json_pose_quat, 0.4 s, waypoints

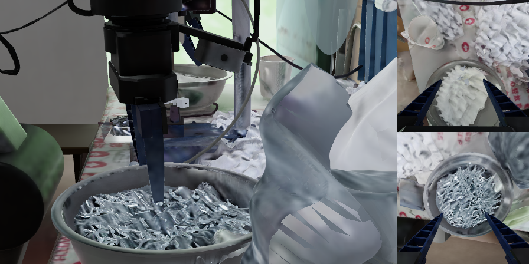R 232 -344 98, 4 1 -100, 15 -99 0, 102. L 339 293 105, 38 -11 -92, -27 -96 1, 102. Camera 248 -945 324, 6 95 -29, 100 -7 -2
{"right": {"position": [0.232, -0.344, 0.098], "rotation": [0.003, -0.997, -0.076, -0.020], "gripper": 0.102}, "left": {"position": [0.339, 0.293, 0.105], "rotation": [0.030, 0.970, -0.131, 0.201], "gripper": 0.102}}

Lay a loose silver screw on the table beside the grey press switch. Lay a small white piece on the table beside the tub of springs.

{"right": {"position": [0.230, -0.354, 0.076], "rotation": [-0.001, -0.997, -0.071, 0.034]}, "left": {"position": [0.323, 0.287, 0.094], "rotation": [0.023, 0.978, -0.138, 0.154]}}
